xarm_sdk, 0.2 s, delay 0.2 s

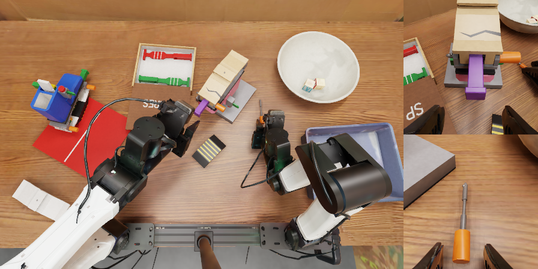R 346 -189 21, 85 0 -52, 0 -100 0, 34. L 287 51 207, 71 -51 -49, -57 -82 3, 43. Camera 55 23 816, 30 -1 -95, 0 -100 1
right.set_servo_cartesian([345.9, -188.9, 21.2, -179.8, -58.4, 0.0])
right.set_gripper_position(294)
left.set_servo_cartesian([287.2, 51.4, 207.1, 176.8, -60.8, -32.2])
left.set_gripper_position(371)

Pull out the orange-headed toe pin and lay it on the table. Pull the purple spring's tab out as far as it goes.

right.set_servo_cartesian([346.5, -171.1, 88.5, -169.4, -57.5, 1.4])
right.set_gripper_position(292)
left.set_gripper_position(366)
